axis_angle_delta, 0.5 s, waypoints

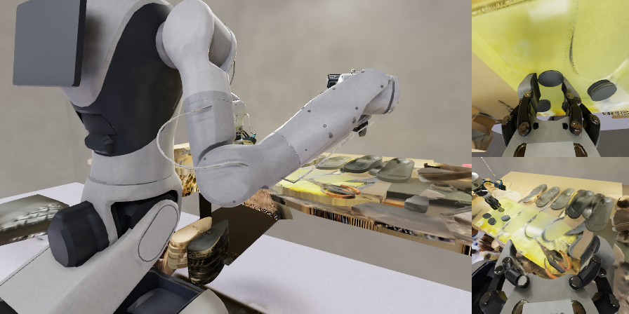R 352 -444 193, 88 37 -30, 37 -93 -5, 126. L 519 7 12, 10 -3 -99, -25 -97 0, 43. Camera -410 -588 235, 83 54 -17, 54 -84 -1

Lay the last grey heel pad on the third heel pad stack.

left position: -0.4 0.2 2.0; rotation: -0.08 -0.05 1.00 2.9; gripper: 3.1
